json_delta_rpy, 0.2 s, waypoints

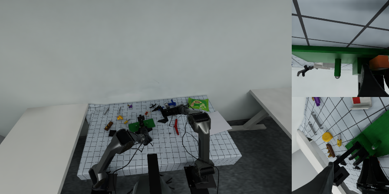R 421 -83 129, 16 79 -59, -56 -43 -71, 100. L 363 42 36, 74 15 -65, -21 98 -1, 23. Camera -113 7 984, 66 -1 -75, -5 -100 -3

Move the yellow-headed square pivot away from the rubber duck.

{"right": {"position": {"x": 0.0, "y": 0.0, "z": 0.2}, "rotation": {"roll": -0.1, "pitch": -0.1, "yaw": 0.1}}, "left": {"position": {"x": -15.0, "y": -3.3, "z": 12.2}, "rotation": {"roll": 0.0, "pitch": 0.2, "yaw": -0.1}}}
